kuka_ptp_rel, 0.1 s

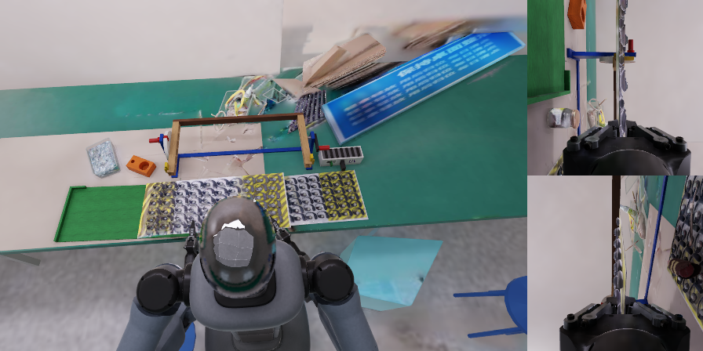R joints -123 71 24 131 89 -9 -22, 269 -84 176, 88 48 -3, -3 -1 -100, 9. L joints 129 -65 -19 -131 -103 -24 32, 268 213 174, 100 1 -3, 3 -1 100, 9. Camera -116 -39 1245, 47 -3 -88, -6 -100 0

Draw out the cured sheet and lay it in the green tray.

R: PTP_REL {A1 -0.18, A2 -0.10, A3 0.09, A4 0.00, A5 0.03, A6 0.03, A7 -0.21}
R: GRIP(43.7)
L: PTP_REL {A1 0.25, A2 0.14, A3 -0.42, A4 0.04, A5 -0.28, A6 0.20, A7 0.17}
L: GRIP(0.0)
